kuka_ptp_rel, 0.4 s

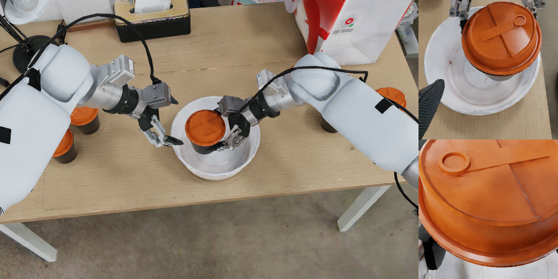R joints 32 59 -71 60 61 -12 -61, 607 5 155, -1 77 -64, 100 1 -1, 69. L joints -57 -62 101 -61 -78 9 67, 610 60 227, 1 -64 -76, -100 -1 -1, 97. Camera 175 54 1004, 44 -6 -89, -13 -99 0

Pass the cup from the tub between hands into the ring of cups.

R: GRIP(58.8)
L: PTP_REL {A1 2.34, A2 -2.59, A3 -0.77, A4 -1.47, A5 -1.02, A6 0.73, A7 -4.70}
L: GRIP(97.6)
